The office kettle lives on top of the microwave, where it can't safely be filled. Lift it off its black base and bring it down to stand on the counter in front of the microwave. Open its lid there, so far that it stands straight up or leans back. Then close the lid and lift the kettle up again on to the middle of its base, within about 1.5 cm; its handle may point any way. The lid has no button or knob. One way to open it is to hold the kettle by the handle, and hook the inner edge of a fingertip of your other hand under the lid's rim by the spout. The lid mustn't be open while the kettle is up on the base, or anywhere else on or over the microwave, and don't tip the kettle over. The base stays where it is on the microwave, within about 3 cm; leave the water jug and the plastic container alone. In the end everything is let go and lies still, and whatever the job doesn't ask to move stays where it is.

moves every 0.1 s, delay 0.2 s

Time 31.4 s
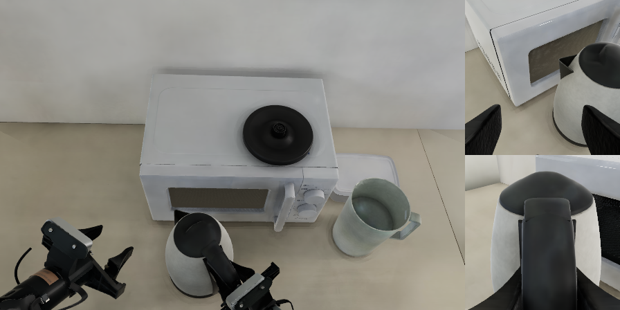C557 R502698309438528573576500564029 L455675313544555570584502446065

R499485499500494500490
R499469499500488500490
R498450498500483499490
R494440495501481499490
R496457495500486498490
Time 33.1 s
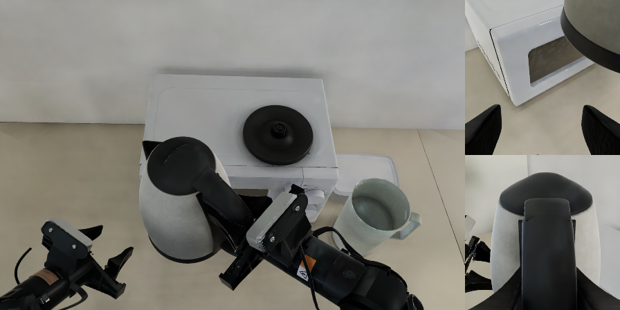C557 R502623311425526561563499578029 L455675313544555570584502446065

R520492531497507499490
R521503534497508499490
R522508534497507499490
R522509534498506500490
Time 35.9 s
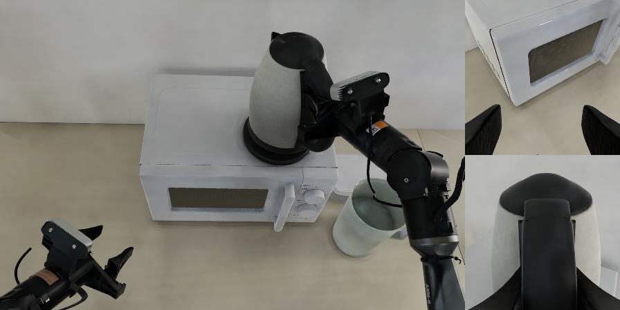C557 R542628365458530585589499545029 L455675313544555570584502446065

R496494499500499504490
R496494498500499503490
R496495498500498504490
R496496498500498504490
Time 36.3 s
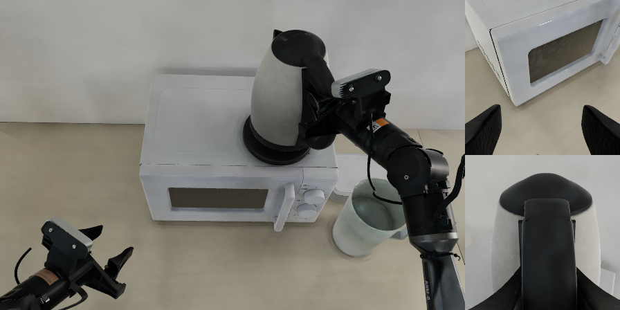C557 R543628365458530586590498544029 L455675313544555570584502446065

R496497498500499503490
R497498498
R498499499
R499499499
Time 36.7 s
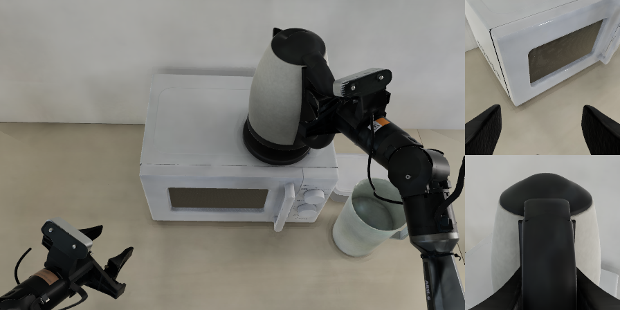C557 R542627365457529585589501545029 L455675313544555570584502446065

R499499499
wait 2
R499509499
R499518498
R499518499
R499518499
R499516498
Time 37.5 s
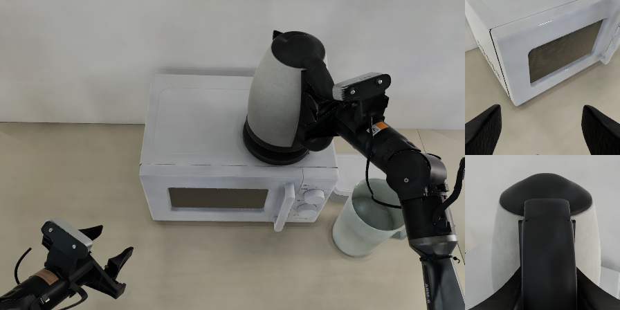C557 R542631365457529585589502545029 L455675313544555570584502446065

R499512497
R499510498
R499509498
R499509498
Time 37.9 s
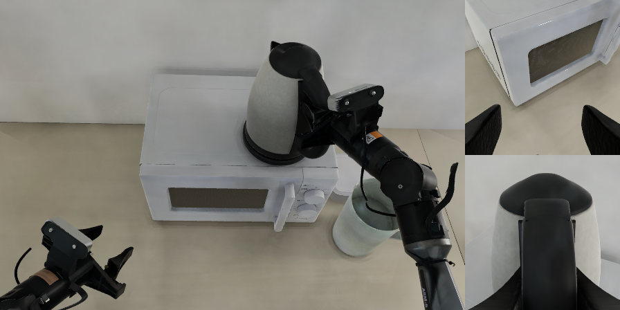C557 R542636365457529586590502545029 L455675313544555570584502446065

R499510498
R499511498
R498513498
R498513498
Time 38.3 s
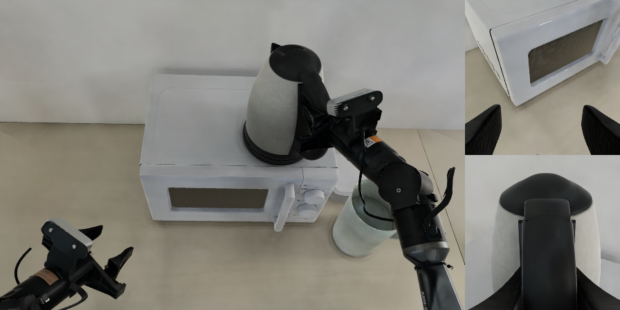C557 R542637365457526586590502544029 L455675313544555570584502446065

R498512498
R498511498497498498490
R498511498497498498490
R497511498497498498490
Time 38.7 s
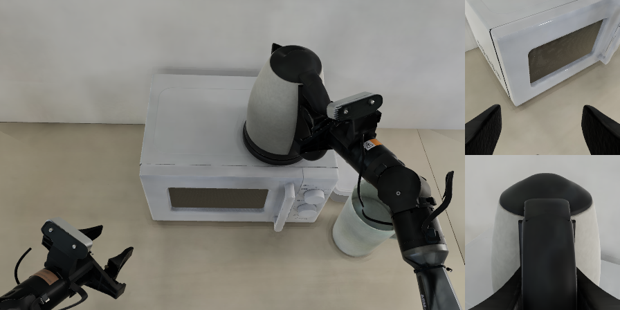C557 R542637365457525587590502544029 L455675313544555570584502446065

R497510498497498498490
R497510498497498498490
R498509499497499499490
R498509499497499499490
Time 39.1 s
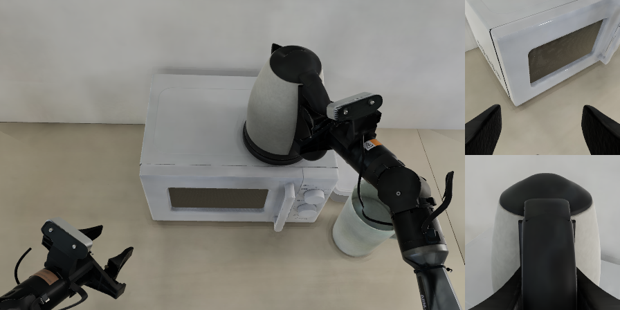C557 R542637364457525587590501544029 L455675313544555570584502446065

R498508499497499499490
R498508499
R498507500
R499507500
R499506500
R499506500
R499506500
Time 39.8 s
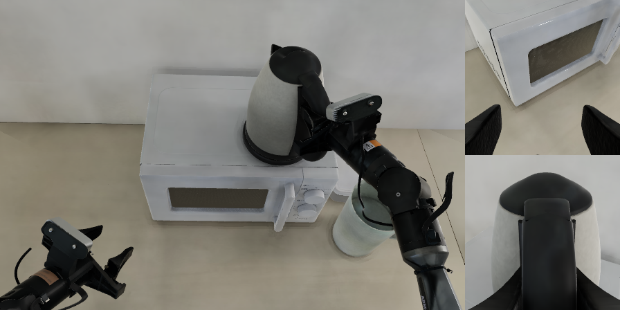C557 R542637364457526587590500544029 L455675313544555570584502446065

R499505500
R499505500
R499504500
R499504500
R498504500
R498504501
R498503501
R498503500
R499503500
R499503501
R499502500
R499502500
R499502500
R499502500
R499502500
R499502500
R499502500
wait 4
R499501500500500500533
R499501500500500500533
R500501501500500500527
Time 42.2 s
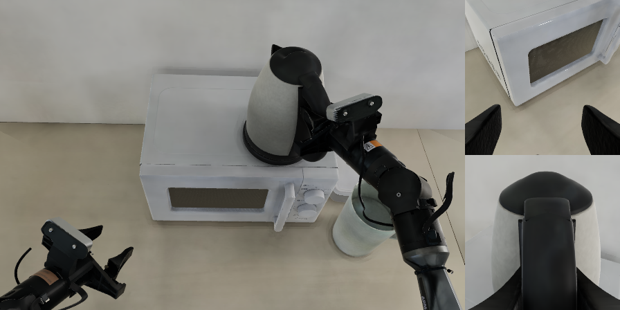C557 R542638364457527586590501544034 L455675313544555570584502446065

R505496503502501499508
R506494503503502499500
R505494503503501499500
R505494503503501499500
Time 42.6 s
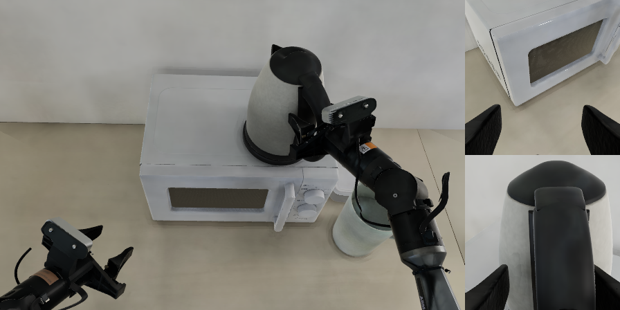C557 R540640363455528585589502546061 L455675313544555570584502446065

R509492493
R512490483
R515489473
R514489467
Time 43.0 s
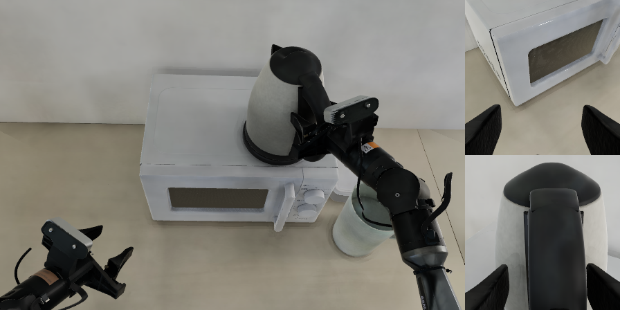C557 R543639362457527586589501545061 L455675313544555570584502446065

R512489466
R510490470
R508492474
R506494478
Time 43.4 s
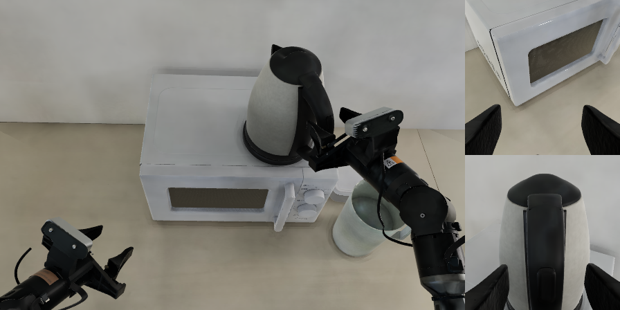C557 R548634353457526587590500544061 L455675313544555570584502446065

R503498485
R502499488
R502499489
R502498488
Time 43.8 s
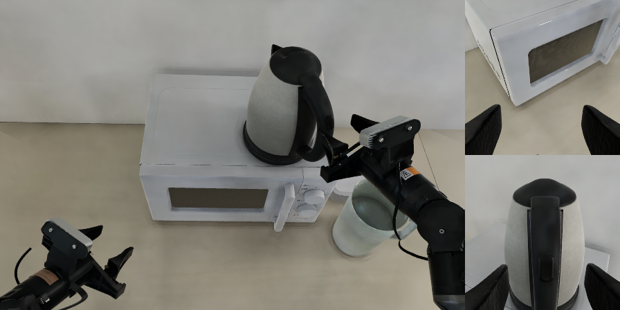C557 R550632348457526587590500544061 L455675313544555570584502446065

R502498488
R502498488
R502498488
R501499489
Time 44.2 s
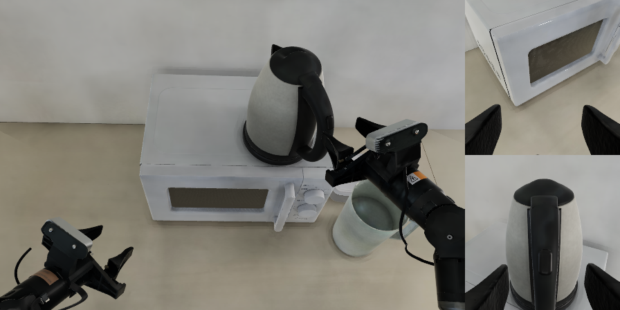C557 R552630346457526587590501544061 L455675313544555570584502446065

R500500492
R498501494
R498501496
R498501496
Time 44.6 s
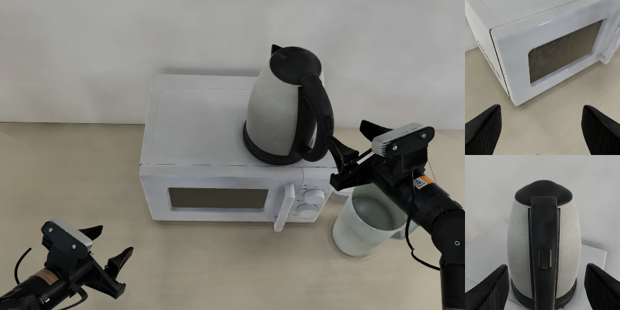C557 R553630344457526587590501544061 L455675313544555570584502446065

R498501496
R498501497
R499501498
hold
hold
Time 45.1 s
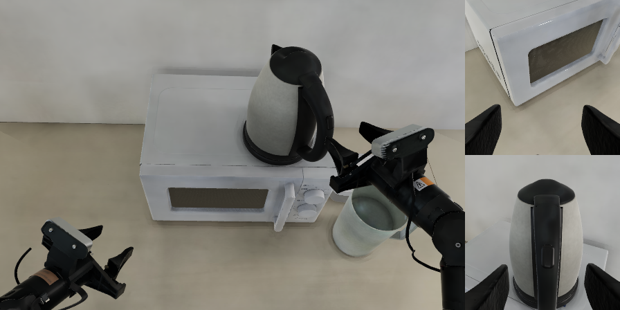C557 R552630343456526586589501545061 L455675313544555570584502446065

hold
hold
hold
hold
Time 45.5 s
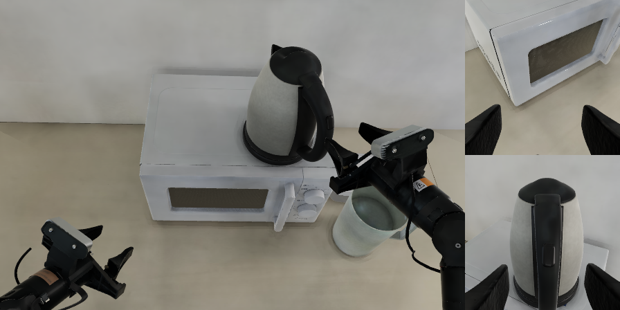C557 R552630343456526586589501545061 L455675313544555570584502446065

hold
hold
hold
hold
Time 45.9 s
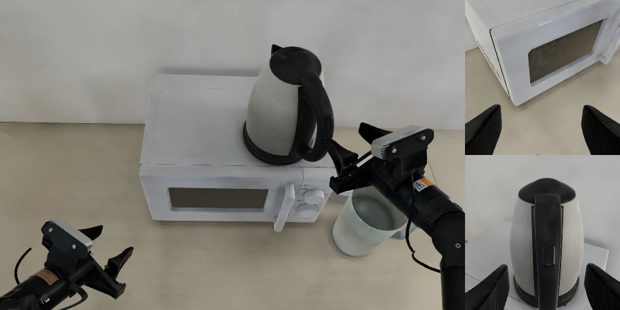C557 R552630343456526586589501545061 L455675313544555570584502446065

hold
hold
hold
hold
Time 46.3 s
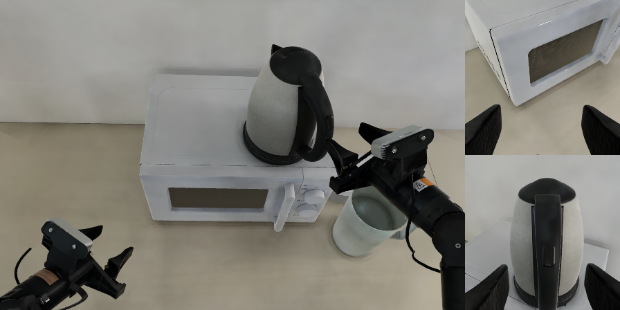C557 R552630343456526586589501545061 L455675313544555570584502446065

done
